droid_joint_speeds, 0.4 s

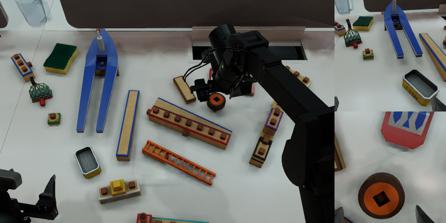R joints 19 138 128 -63 3 7, 509 -132 60, 25 5 -97, 21 -98 1, 71. L joints -6 3 1 -11 0 1, 240 278 122, 95 -11 -28, -11 -99 0, 89. Camera -3 -8 719, 57 2 -82, 3 -100 0

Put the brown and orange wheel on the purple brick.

[-0.01, 0.07, -0.04, 0.11, 0.00, -0.01, 0.19, 0.00, 0.00, 0.00, 0.00, 0.00, 0.00, 0.00]
